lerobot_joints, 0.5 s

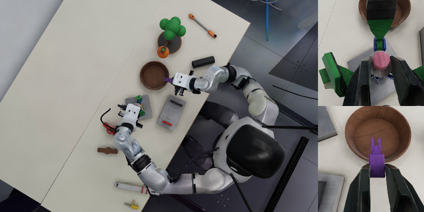R joints -41 -33 13 -22 98 73 -66, 317 -86 88, 66 22 -72, 32 -95 1, 17. L joints -80 52 -63 36 -44 18 -63, 383 94 113, 17 -70 -69, -97 -24 0, 19. Camera 293 65 1083, 2 -3 -100, -83 -56 0
{"right_j1.pos": -40.6, "right_j2.pos": -33.4, "right_j3.pos": 12.7, "right_j4.pos": -22.0, "right_j5.pos": 98.2, "right_j6.pos": 73.4, "right_j7.pos": -65.8, "right_grip.pos": 21, "left_j1.pos": -79.8, "left_j2.pos": 52.5, "left_j3.pos": -62.9, "left_j4.pos": 35.7, "left_j5.pos": -44.2, "left_j6.pos": 18.2, "left_j7.pos": -62.8, "left_grip.pos": 23}

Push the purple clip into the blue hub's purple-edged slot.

{"right_j1.pos": -52.3, "right_j2.pos": -27.3, "right_j3.pos": 27.9, "right_j4.pos": -11.8, "right_j5.pos": 83.0, "right_j6.pos": 71.4, "right_j7.pos": -46.5, "right_grip.pos": 3, "left_j1.pos": -79.2, "left_j2.pos": 52.0, "left_j3.pos": -63.4, "left_j4.pos": 36.1, "left_j5.pos": -43.9, "left_j6.pos": 18.5, "left_j7.pos": -62.3, "left_grip.pos": 9}
